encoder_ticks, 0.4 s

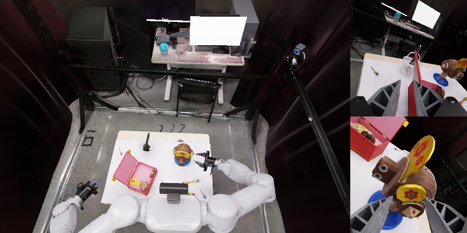R joints -32 -31 -22 -80 13 -43 -7, 400 -132 203, 39 86 -32, 78 -12 62, 44. L joints -7 37 49 -85 -83 -13 -61, 207 475 291, 84 -44 -32, -30 -87 40, 17. Camera -105 -16 1518, 54 3 -84, 4 -100 -1
1683,1693,1797,1138,2195,1564,1966,44,1968,2473,2602,1085,1105,1896,1354,17

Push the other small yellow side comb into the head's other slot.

1689,1745,1791,1057,2185,1605,1965,42,1968,2473,2602,1085,1105,1896,1354,17
